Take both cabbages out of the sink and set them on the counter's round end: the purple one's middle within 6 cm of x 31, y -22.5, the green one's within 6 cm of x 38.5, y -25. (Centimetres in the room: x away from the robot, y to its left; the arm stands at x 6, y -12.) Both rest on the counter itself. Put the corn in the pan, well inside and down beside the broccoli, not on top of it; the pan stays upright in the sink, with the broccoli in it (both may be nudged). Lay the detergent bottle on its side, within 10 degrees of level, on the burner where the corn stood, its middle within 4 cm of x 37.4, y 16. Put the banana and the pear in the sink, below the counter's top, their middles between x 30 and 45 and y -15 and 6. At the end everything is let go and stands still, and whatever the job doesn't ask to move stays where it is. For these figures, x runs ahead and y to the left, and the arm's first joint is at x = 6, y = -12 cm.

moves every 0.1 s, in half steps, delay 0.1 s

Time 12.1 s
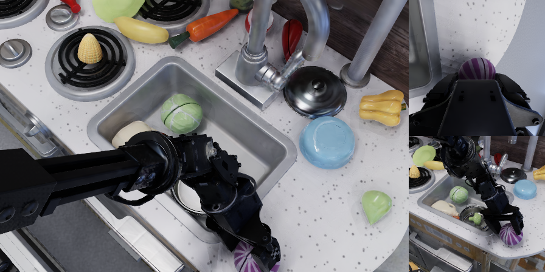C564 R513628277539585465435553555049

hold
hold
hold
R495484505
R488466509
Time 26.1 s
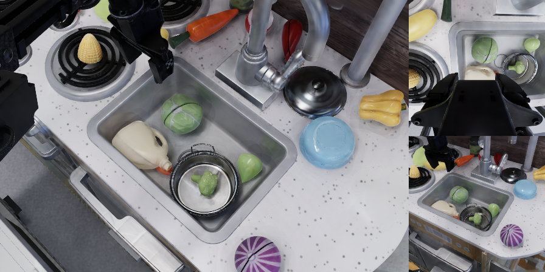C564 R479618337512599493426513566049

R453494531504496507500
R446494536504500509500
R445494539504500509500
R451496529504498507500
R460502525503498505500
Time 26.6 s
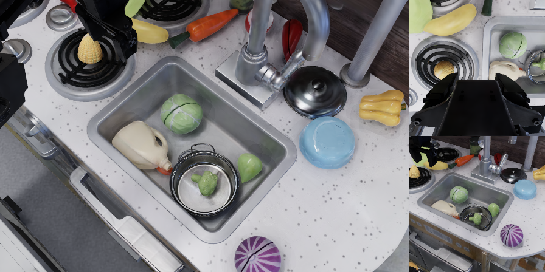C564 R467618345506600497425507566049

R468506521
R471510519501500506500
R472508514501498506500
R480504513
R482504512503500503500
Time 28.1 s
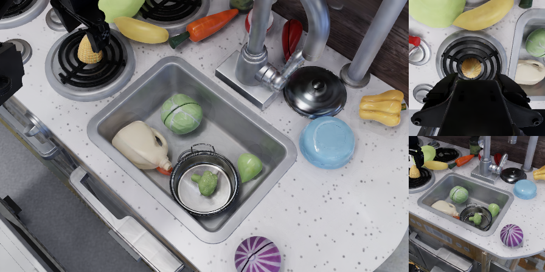C564 R457621351501600498425502566049

hold
hold
hold
hold
R498514500
R498528502
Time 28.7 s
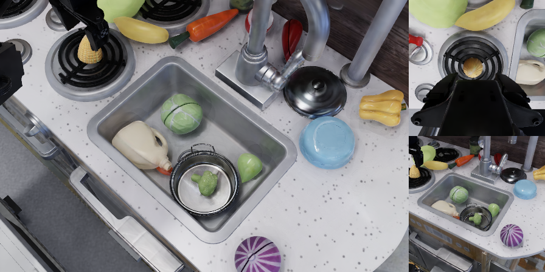C564 R457621351501600499425502566049

R498538500
R496540501
R498540498
R498542498
R499528496500500500494
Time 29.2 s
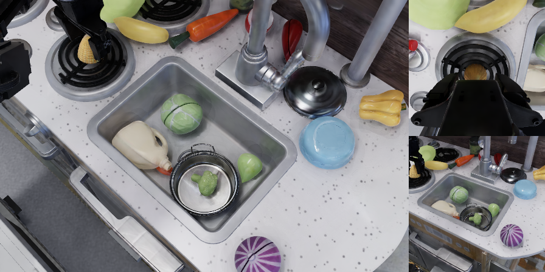C564 R456629353501600499425501566049

R499514496500500500494
R500502498500500500488
R500500500500500500488
R500500498500500500488
R500500500500500500488
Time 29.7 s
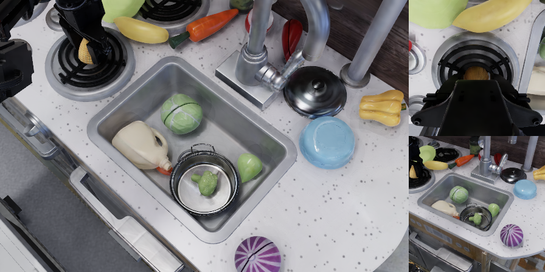C564 R456631352501600499424501566035

R502500500500500500488
R500500500500500500488
R500500500500500500488
R500500498500500500494
R500500500500500500494
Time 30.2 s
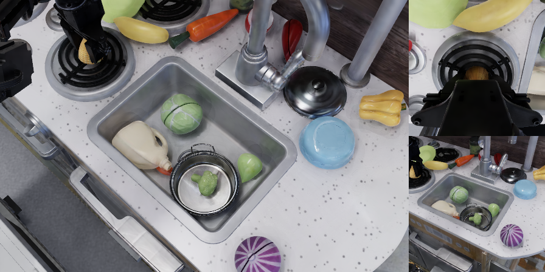C564 R456631352501600499424501565030

R502490500500500500494
R500480498500500500504
R500464500
R500452500
R500466502
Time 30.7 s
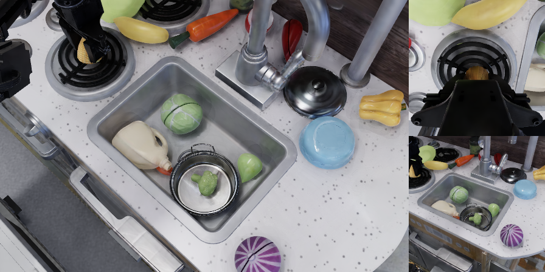C564 R456629351501600497424502565030

R501482504
R501492504
R500494502
R500496502
R500496502
R500496502
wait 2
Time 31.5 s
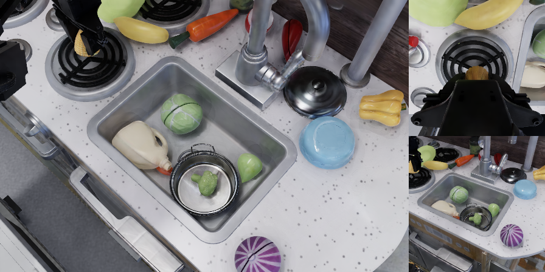C564 R456626352501600498424502566030

R518498478
R537500453
R546500439
R552500438
R554500437
R552500439
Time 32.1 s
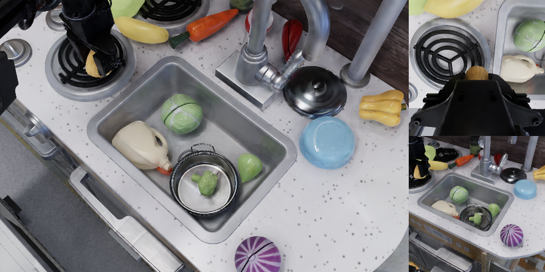C564 R463625341501600498424502565030

R552500438
R552500438
R550500438
R550500438
R549502436
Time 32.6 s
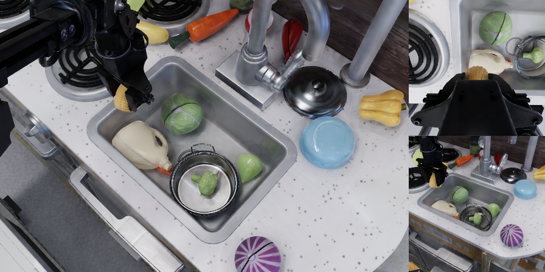C564 R474624326500600498424502565030

R550500438
R550502438
R551502436
R549502436
R548512438
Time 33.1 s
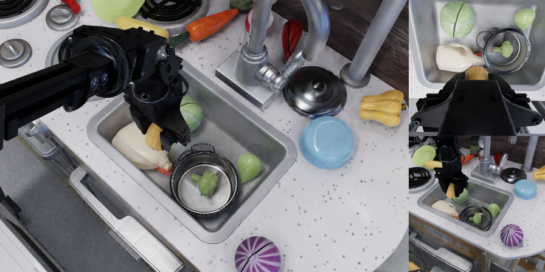C564 R486624312500600498423501564030

R546522439
R543528442
R528546461
R514566479
R503574485
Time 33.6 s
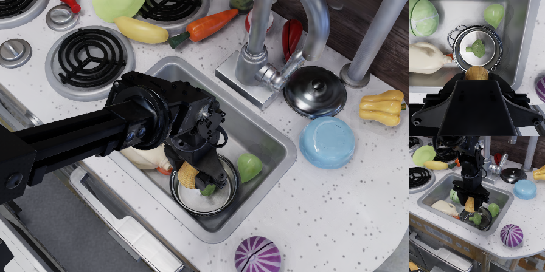C564 R495630302501600501424501565030

R497554486495500503500
R496542491
R499542494
R498540492
R499534494
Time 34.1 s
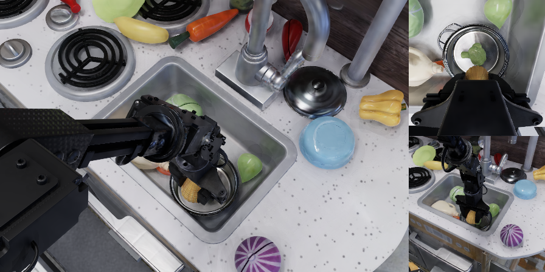C564 R496641301501600500424501565030

R499530496
R501526496
R502518498
R502518498
R504518499
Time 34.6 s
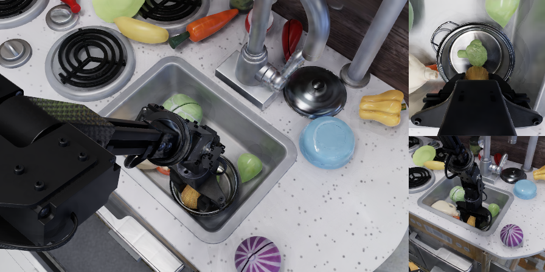C564 R495646301500600499424501565030

R504518501
R504518501
R504512501500500500514
R504508499500500500509
R502504500500500500505
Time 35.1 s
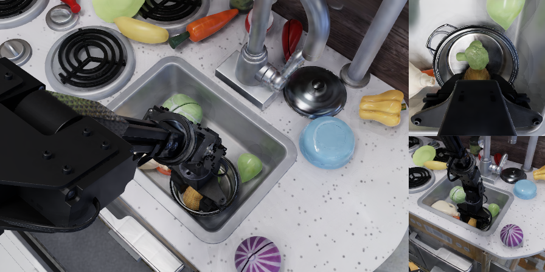C564 R496649302499600498424501565036

R502504498
R502504498
hold
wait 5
R500470500
R500442498
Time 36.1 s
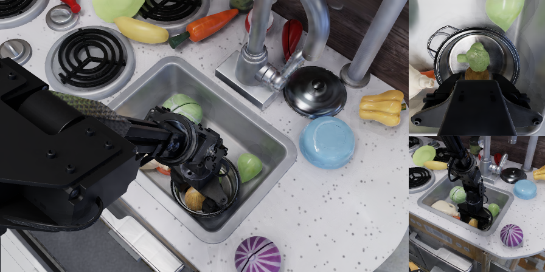C564 R496649302499600498424501565039

R500438498501488504500
R501448504503478505500
R498466502500472508500
R500476508500466508500
R494484511500464510500
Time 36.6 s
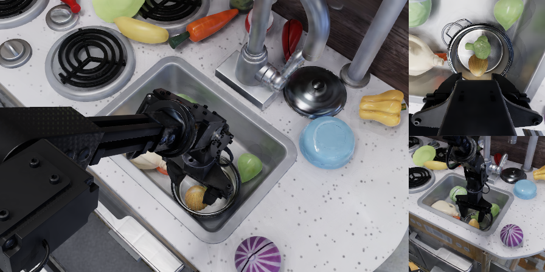C564 R496639301494600496414497551039

R491488514501462512500
R490492512500462510500
R490494510500464510500
R488498511499464513500
R490498510499462513500
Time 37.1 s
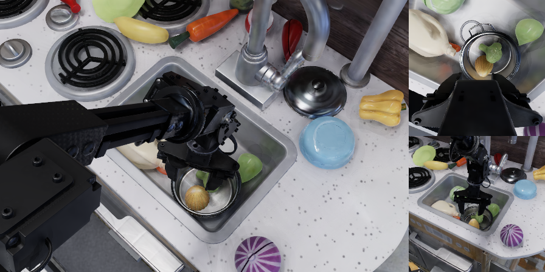C564 R495637304486599494403487521039

R490498512500462510500
R488500511498462511500
R485500514499462513500
R485498516499462513500
R485498516498460511500
